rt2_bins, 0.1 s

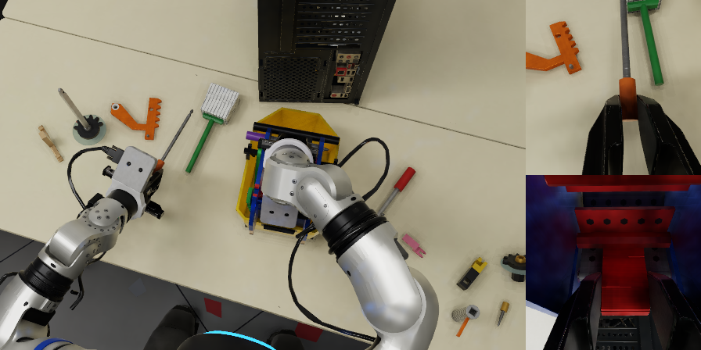R 378 18 191, 54 5 -84, -11 99 -1, 32. L 322 236 61, 78 -8 -62, -17 -98 -8, 12. Camera 81 -28 942, 31 10 -95, 30 -96 0

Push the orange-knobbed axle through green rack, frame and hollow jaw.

0 128 128 128 128 128 128 255 129 127 132 134 122 115 255
